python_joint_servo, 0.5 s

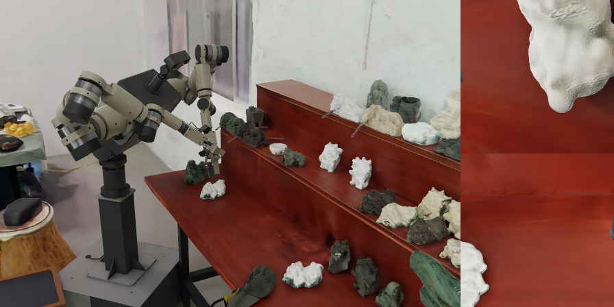R joints 71 55 126 114 -9 -8 -55, 422 -162 259, 49 63 -60, 74 -66 -9, 75. L joints -97 113 49 -111 -53 2 -31, 341 -7 83, 31 -41 -86, -57 64 -51, 75. Camera 1038 -1740 861, -32 88 -34, 94 34 0
right.servo_j([1.241, 0.963, 2.196, 1.983, -0.153, -0.143, -0.967])
right.gripper.move(0.075)
left.servo_j([-1.687, 1.976, 0.861, -1.936, -0.930, 0.031, -0.539])
left.gripper.move(0.075)

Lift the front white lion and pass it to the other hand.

right.gripper.move(0.076)
left.servo_j([-2.010, 2.069, 0.967, -1.925, -0.796, -0.378, -0.809])
